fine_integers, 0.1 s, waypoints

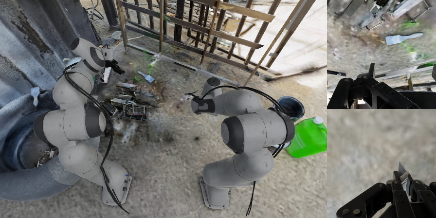R 448 -250 98, 2 -1 -100, 27 96 0, 12. L 633 300 310, 31 -39 -87, 78 62 0, 88. Camera -115 -15 1190, 46 3 -89, 3 -100 -2
44771,-25003,9781,4253,30893,-32,1240,63297,29970,30958,11570,23897,-3065,8760

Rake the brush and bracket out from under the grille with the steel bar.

44156,-25824,11140,6713,30479,-69,0,63378,30036,30976,11561,23867,-3080,8760
